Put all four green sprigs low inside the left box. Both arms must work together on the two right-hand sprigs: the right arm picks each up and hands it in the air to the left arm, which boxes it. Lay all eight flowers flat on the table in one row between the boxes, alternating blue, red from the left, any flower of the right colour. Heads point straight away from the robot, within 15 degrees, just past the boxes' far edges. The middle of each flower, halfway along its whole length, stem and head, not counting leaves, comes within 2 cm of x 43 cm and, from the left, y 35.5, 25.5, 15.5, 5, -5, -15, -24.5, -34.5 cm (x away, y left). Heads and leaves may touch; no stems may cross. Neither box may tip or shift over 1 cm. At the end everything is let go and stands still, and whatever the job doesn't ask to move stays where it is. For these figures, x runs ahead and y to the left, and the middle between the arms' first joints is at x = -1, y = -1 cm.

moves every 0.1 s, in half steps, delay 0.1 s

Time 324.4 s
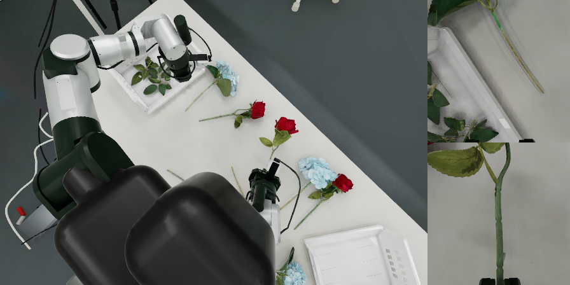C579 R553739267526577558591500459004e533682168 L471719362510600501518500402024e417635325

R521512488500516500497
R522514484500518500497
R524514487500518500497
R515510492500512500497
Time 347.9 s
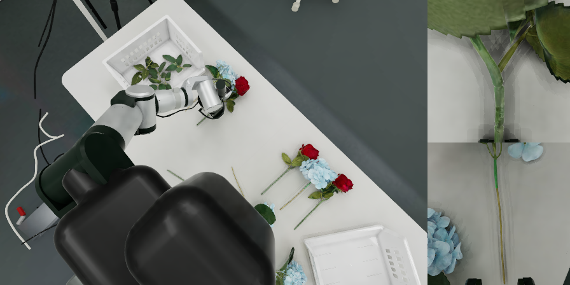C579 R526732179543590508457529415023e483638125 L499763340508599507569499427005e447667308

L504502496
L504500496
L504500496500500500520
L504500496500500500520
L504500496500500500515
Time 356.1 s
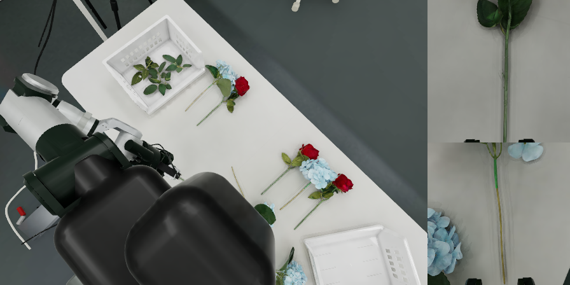C579 R526732179543590508457529415023e483638125 L458736268542587474450498413024e387639303

L495498495
L495498495500502500500
L496498496500504498500
L495498495
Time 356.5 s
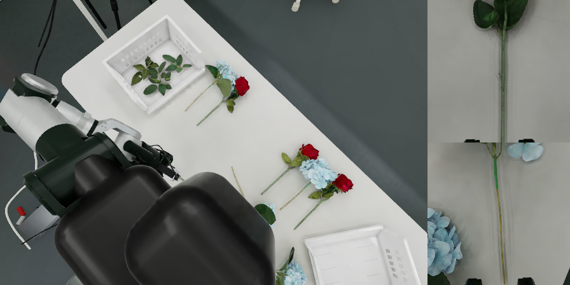C579 R526732179543590508457529415023e483638125 L457736268542587474449499414024e387639302

L495498495
L495498493500504500500
L496498496
hold
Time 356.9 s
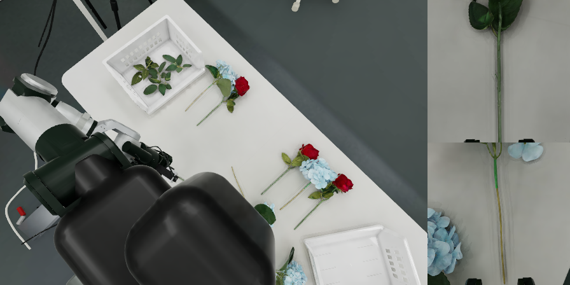C579 R526732179543590508457529415023e483638125 L456736266542587473447499415024e387639302

hold
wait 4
L504510496
L511520493
L515526492
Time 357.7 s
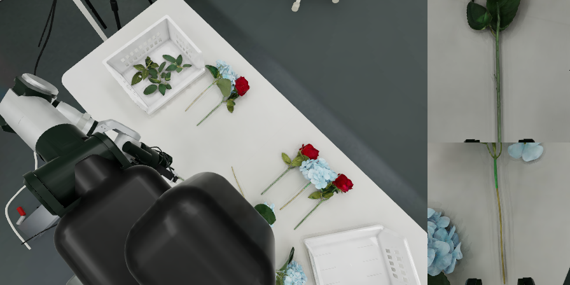C579 R526732179543590508457529415023e483638125 L457737266542587473446499416024e387640302

L515524492
L509516493
L509518493
L511524493
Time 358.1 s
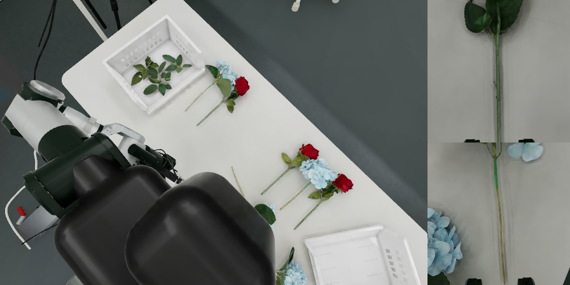C579 R526732179543590508457529415023e483638125 L459741265542587473446499416024e388645300

L513526491
L513524491500498500500
L513524491
L515526492
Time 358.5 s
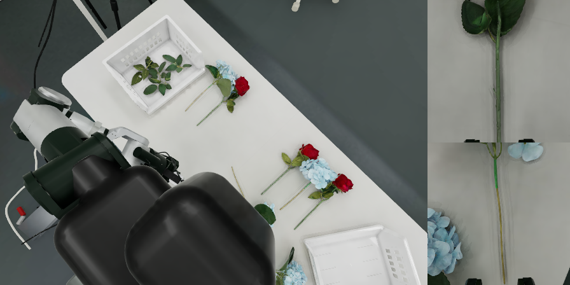C579 R526732179543590508457529415023e483638125 L462746263542587473447499415024e390650298

L515526492
L511520493
L509520493
L513524491
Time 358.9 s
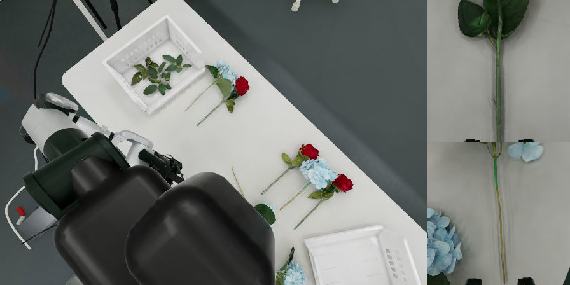C579 R526732179543590508457529415023e483638125 L464750262542587473447499415024e392655296

L515526490
L515526492
L511520493e506520481
L511520493e506520481
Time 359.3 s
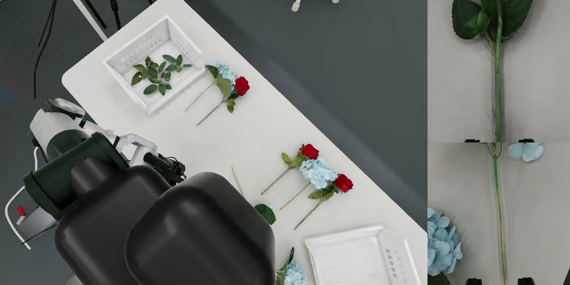C579 R526732179543590508457529415023e483638125 L467755260542587473446500416024e395660294

L511524491
L511526491
L515524492
L513526491
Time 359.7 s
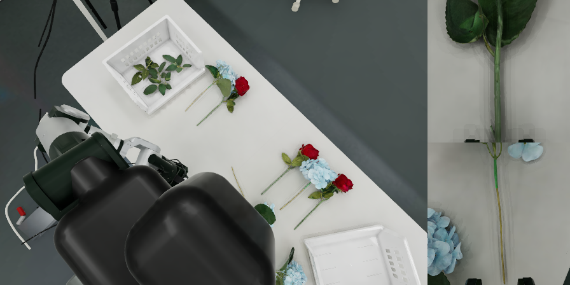C579 R526732179543590508457529415023e483638125 L469760259542587473447499415024e397663291

L513522491
L507510495
L504502498
L502500498500498500477
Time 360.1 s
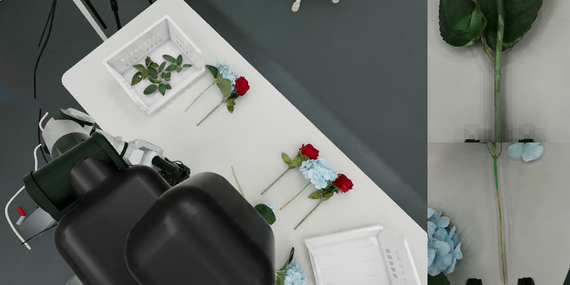C579 R526732179543590508457529415023e483638125 L471763258542587473447499415024e399666290

L500500498500498500477
L500502498500498500489
hold
hold
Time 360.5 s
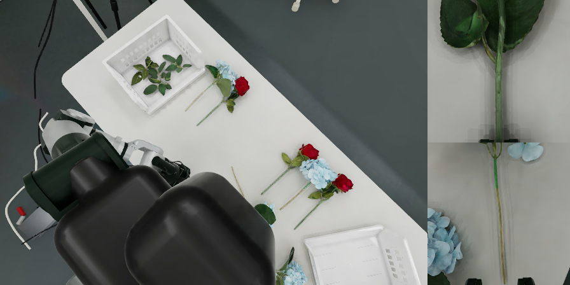C579 R526732179543590508457529415023e483638125 L471763257542587473447500415004e399666289

hold
L498482500
L498464500
L500446502
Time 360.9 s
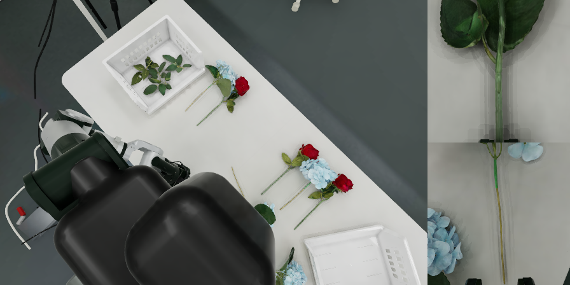C579 R526732179543590508457529415023e483638125 L471761257542587473448499415004e398665289

L500440502
L500448502
L498458502
L498478502
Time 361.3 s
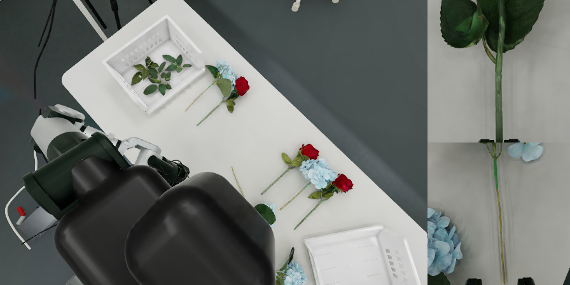C579 R526732179543590508457529415023e483638125 L471750257542587473448499415004e394661291

L498492502
L498500502
hold
hold
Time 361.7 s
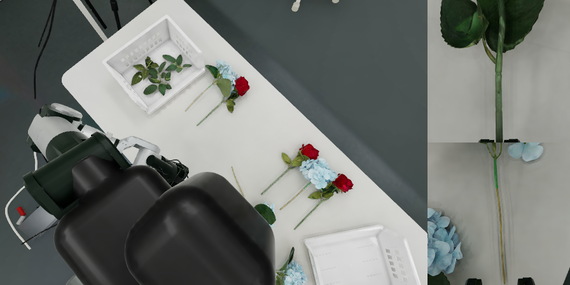C579 R526732179543590508457529415023e483638125 L471748257542587473448499415004e392659291

hold
L500474502500492500497
L500448502500484500497
L509426505500474500497
L517416512500466500497
L525444513498474498497
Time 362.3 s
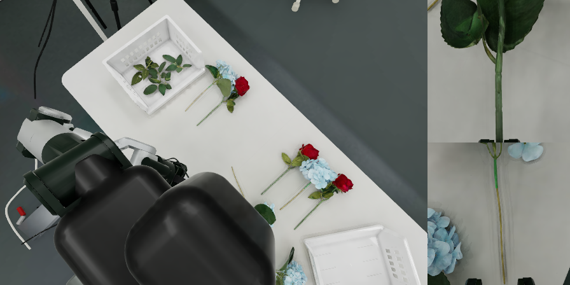C579 R526732179543590508457529415023e483638125 L472737259545587480461500408004e388657287

L525478513498484500497
L526492515500488500497e508520481
L531490514500490498497e509522479
L527492513500490498497
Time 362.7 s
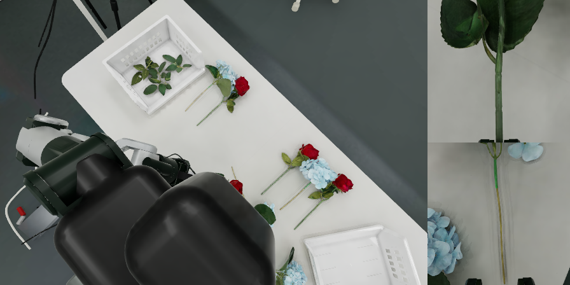C579 R526732179543590508457529415023e483638125 L477731262547587486473499404004e387659282

L527492513500488498497
L526490515500488498497
L526492515500490500497
L528496515500492500497
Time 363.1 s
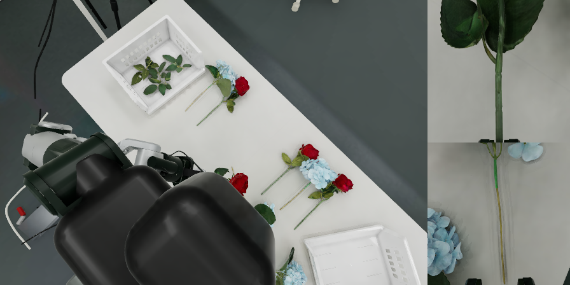C579 R526732179543590508457529415023e483638125 L481730265548587490480499402004e389662280

L530498516500492498497
L528500515500490498497
L528500515500490500497
L528498517500492500497
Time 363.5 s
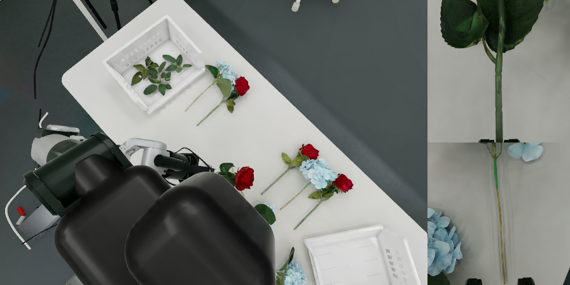C579 R526732179543590508457529415023e483638125 L487730268549587493488499401004e393667279

L528498517500492498497
L526500515500492498497
L526500515500490500497
L528498517500490500497
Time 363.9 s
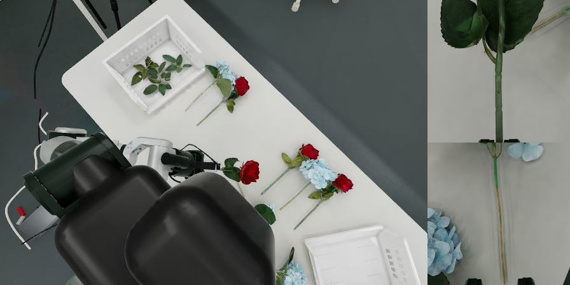C579 R526732179543590508457529415023e483638125 L491730271549587496493499400004e397670278

L530498516500492498497
L528500515500492498497
L528500515500490500497
L528498517500490500497
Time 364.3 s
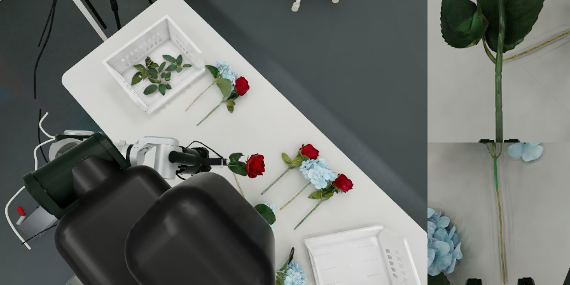C579 R526732179543590508457529415023e483638125 L496730274549587499500499400004e402673277

L528498517500492498497
L526498517500492498497
L526498515500490500497e528518485
L528498515500490500497e530518483
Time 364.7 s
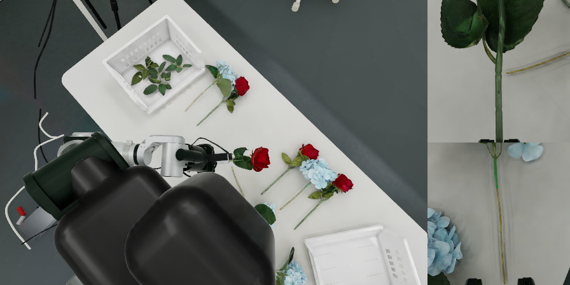C579 R526732179543590508457529415023e483638125 L501730278550587503506499400004e407676276

L528500515500492498497
L528500517500492498497
L528498515500490500497
L528498515500490500497
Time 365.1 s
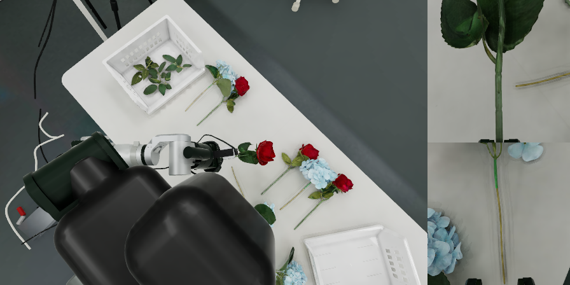C579 R526732179543590508457529415023e483638125 L506730281549587506513499401004e412679274

L528498515500492500497
L526498517500492500497
L528498515500492498497
L528498515500490498497
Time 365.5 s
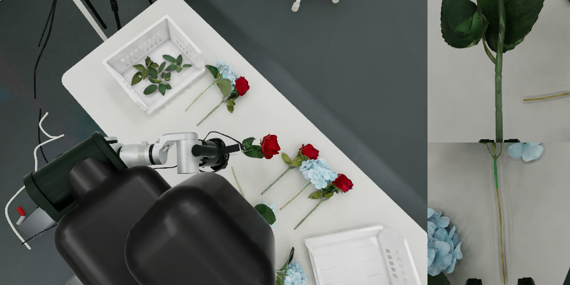C579 R526732179543590508457529415023e483638125 L512730284549587509520499402004e419682274

L528498515500490500497
L528498515500492500497
L528498515500492498497
L528498515500490498497
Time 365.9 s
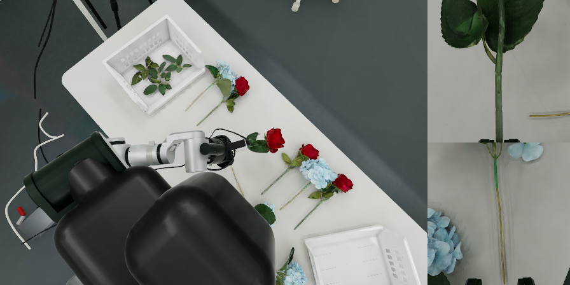C579 R526732179543590508457529415023e483638125 L517730288548587513527499404004e424683274

L528498515500490500497
L528498515500492500497e530502518
L528500515500492500497e528500521
L526502515502492500497
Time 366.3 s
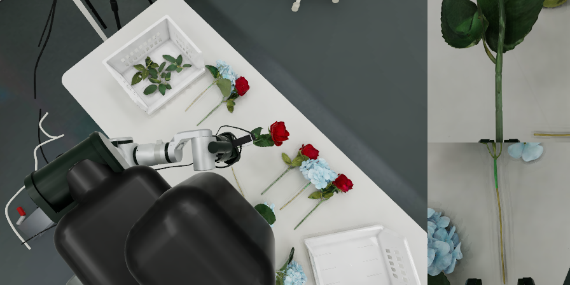C579 R526732179543590508457529415023e483638125 L522730291547587516533499406004e430684275

L526504515502490500497
L527502513500490498497
L526502515500490498497e528496521
L528502515500490500497e529494528
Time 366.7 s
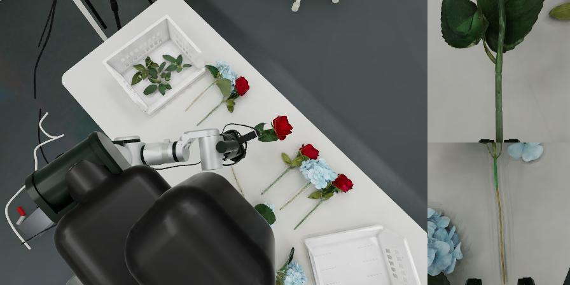C579 R526732179543590508457529415023e483638125 L526731294546587520540499409004e435684276

L528502515500492500497
L519502508
L515510506500494500497
L515518508500490500497e516496514
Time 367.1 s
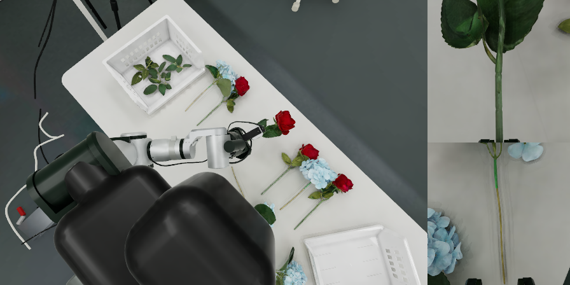C579 R526732179543590508457529415023e483638125 L530732297544587522546499411004e440684279

L517522506500488498497e518494516
L515524508502490500497
L513524506502490500497
L518522504500488498497
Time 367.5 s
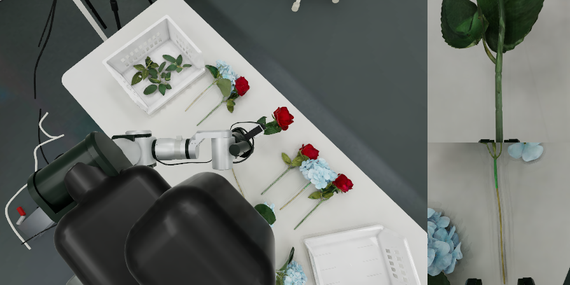C579 R526732179543590508457529415023e483638125 L533737299542587526554500416004e443683280

L512514501500492500497e516494516
L508516501500494500497e512492521
L504522502502496500497
L500530500500494500497
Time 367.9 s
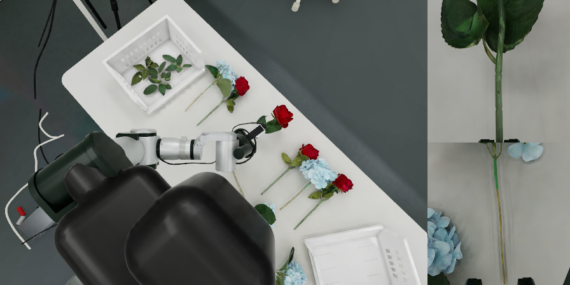C579 R526732179543590508457529415023e483638125 L534742300540587529560500420004e446683281

L502528496500492500497
L502530496500492500497
L502530496500492500497e513496512
L502526496500492500497e512494518
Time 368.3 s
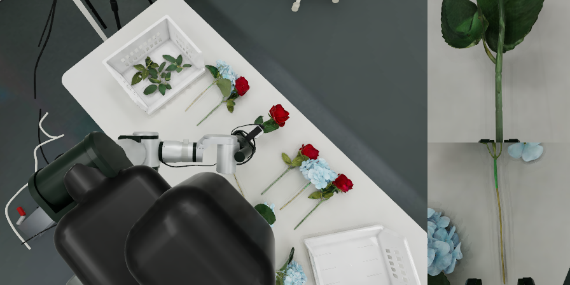C579 R526732179543590508457529415023e483638125 L534747299538587532565499424004e448683279

L504522500
L502522500500498500497
L502522498
L504518496500498498497
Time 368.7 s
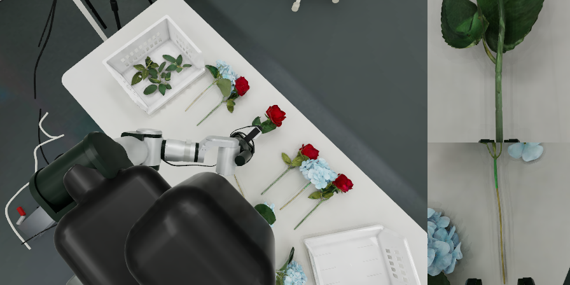C579 R526732179543590508457529415023e483638125 L534752299537587533567500426004e449682281

L504512498e508494515
L502512496e510492519
L504512502
L502514500
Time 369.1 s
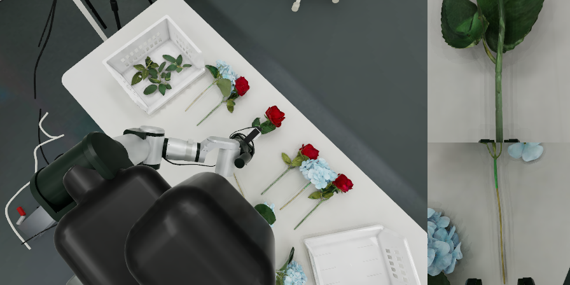C579 R526732179543590508457529415023e483638125 L534755299537587533568499427004e451682282

L502512498
L504510496
L504508496e511494513
L504508496e512492516
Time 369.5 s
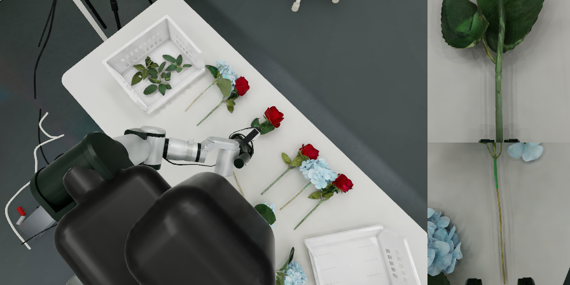C579 R526732179543590508457529415023e483638125 L534758299537587533568499427004e452681282

L504504502
L502504502
L502506500
L500508500
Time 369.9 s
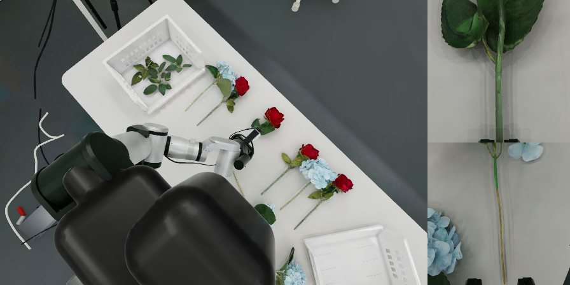C579 R526732179543590508457529415023e483638125 L534760299537587533568499427004e453680284

L502506498
L504504496e511494511
L504504496e513492514
L504504502
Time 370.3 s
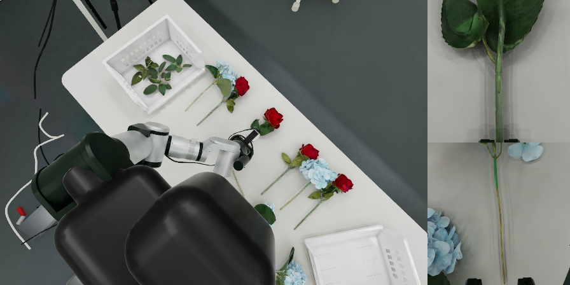C579 R526732179543590508457529415023e483638125 L534761299537587533568499427004e454680285

L502506500
L502504498
L502504496
L504504498
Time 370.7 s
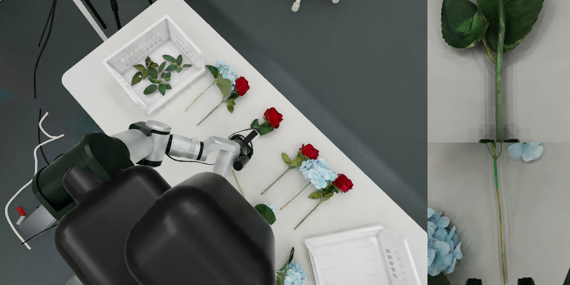C579 R526732179543590508457529415023e483638125 L534762300537587534568499427004e454680285

L504506498
L504504496e511494509
L502502496e509494509
hold
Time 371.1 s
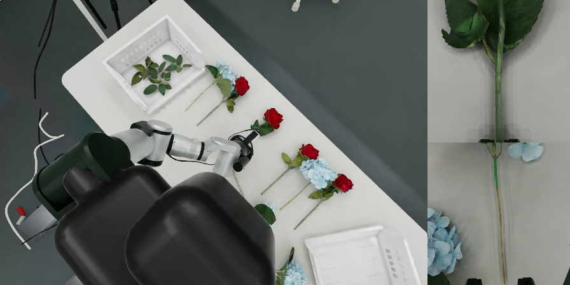C579 R526732179543590508457529415023e483638125 L534763299537587533568499427004e455679286

L500500502500500500521
L500500500500500500521
L500500500500500500515
hold
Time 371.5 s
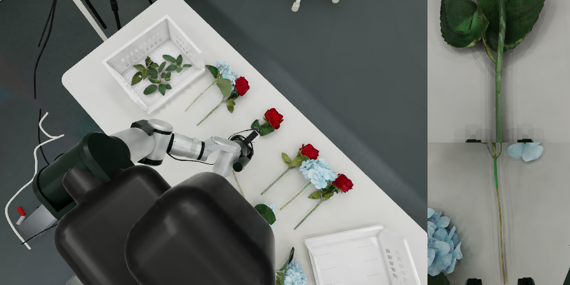C579 R526732179543590508457529415023e483638125 L534763299537587533568499427023e455679286

hold
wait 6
R506510501 L496490498
R510522503 L493480493
R514526504 L489478489
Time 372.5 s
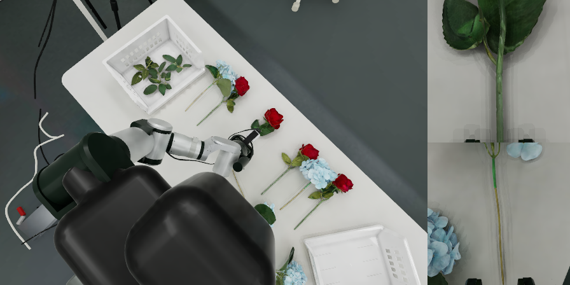C579 R527734179543590508456528415023e483640125 L534760299537586534568499427023e454679287

R514526504 L487480488
R512518503 L489488491
R512518503500502500500 L491490493500504502500
R512522503 L489490495502508504500
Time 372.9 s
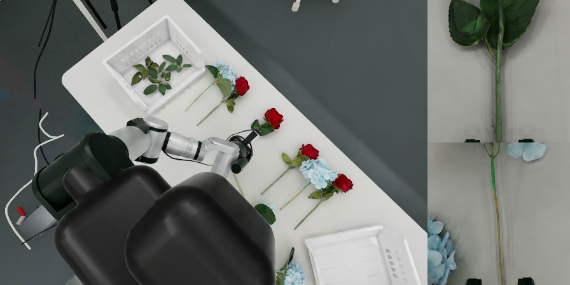C579 R529738179543590508456528415023e485644126 L533757297537587533568499426023e452679288

R514526504 L488488497502510502500
R514528502 L487488494500510502500
R516528504 L487488494500508502500
R515526506 L489486495500508502500
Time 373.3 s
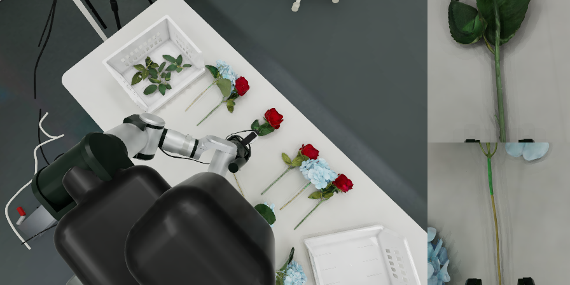C579 R531744180543590507456527415023e487648127 L531754296538587531562500422023e448678291

R515526506 L487488494500510502500
R512520503 L489492495500508502500
R512520503 L488494497500510502500
R513524506e501520512 L488490497500514502500
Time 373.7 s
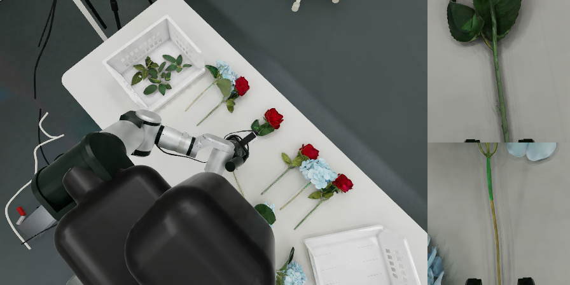C579 R533748180543590507456527415023e489652129 L529752296539587529558501418023e446678294

R515526506e502522514 L486490498502516502500
R516526504 L488490497500516502500
R514522504 L490492497500512502500
R513522506 L488488499502516502500
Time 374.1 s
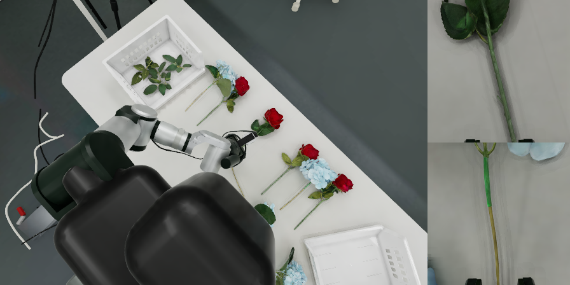C579 R535754180543590507456527415023e490656131 L526750295541588525549502413023e443676297

R513524506 L484486496500524502500
R513524506 L484484500500524502500
R514526504 L484482500502526502500
R516526504 L484480496502528502500
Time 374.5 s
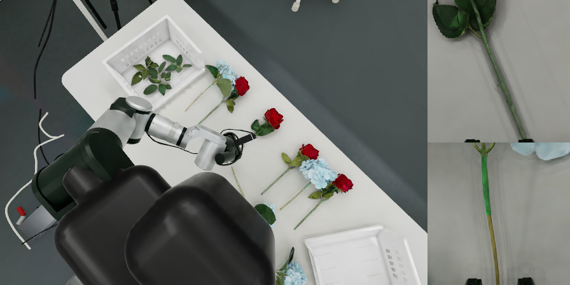C579 R538759181543590507456527415023e492659133 L523747295542589519535503406023e439672303

R514522504 L484484498502524504500
R507510505 L484484498502524504500
R504504504 L484480498500530502500
R504500502 L486484498500522502500
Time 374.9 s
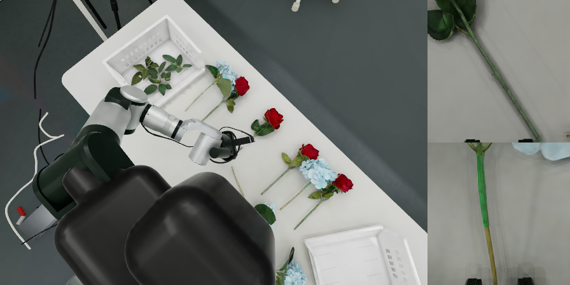C579 R539762181543590507456527415023e494661134 L519744294543590509513504401023e437667309

R504500502500500500477 L486484500502522502500
R502500502500500500477 L482480496502528502500
R502500502500500500489 L486482500502522502500
R502480500 L486482498500526502500
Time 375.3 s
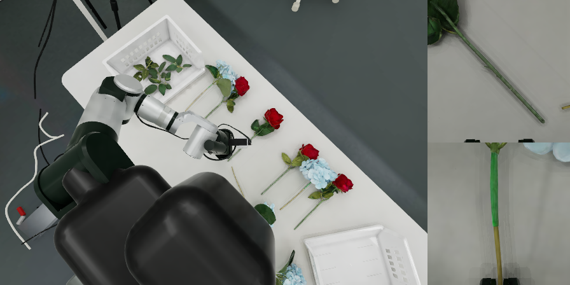C579 R539762181543590507456528415003e494661134 L516741294542591504499505400023e435661314

R502462500 L480478496500534504500
R498462498 L482480502502528504500e490474519
R496468496 L490484499502520502500e491486509
R496472498 L490486499500516500500
